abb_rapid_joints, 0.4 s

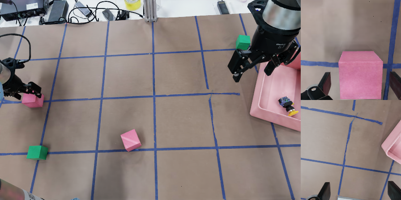R joints 87 -92 91 -80 -92 -15, 445 -275 326, -16 -2 -99, 19 -98 -2, 87. L joints -60 -112 -108 -49 89 28, 547 543 50, 0 0 -100, 5 -100 0, 87. Camera 175 -21 794, 41 4 -91, -2 -100 -5
T_ROB_R: MoveAbsJ [86.6,-92.2,90.6,-80.1,-91.8,-14.8], vmax, fine, tool0;
T_ROB_R: g_MoveTo 86.8;
T_ROB_L: MoveAbsJ [-59.5,-111.7,-108.3,-48.8,89.3,27.7], vmax, fine, tool0;
T_ROB_L: g_MoveTo 87.4;

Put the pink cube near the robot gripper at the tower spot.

T_ROB_R: g_MoveTo 87.6;
T_ROB_L: MoveAbsJ [-59.5,-112.7,-108.9,-47.2,89.2,27.7], vmax, fine, tool0;
